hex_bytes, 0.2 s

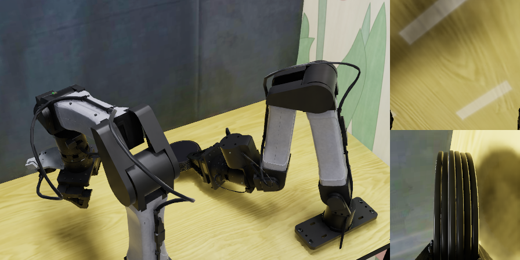R -5 847 916, -70 33 63, 26 94 -19, 24. L -234 768 740, 4 99 13, 11 -13 99, 86. Camera 905, 0 63 77, 100 0 0

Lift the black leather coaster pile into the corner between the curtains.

A7F84376E7EC869822CC280080080080080080014E
